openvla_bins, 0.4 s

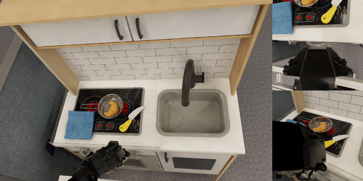R -71 193 707, -6 14 99, 100 8 4, 43. Camera 808, -19 -49 -85

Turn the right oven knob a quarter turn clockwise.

145 151 150 134 125 128 192
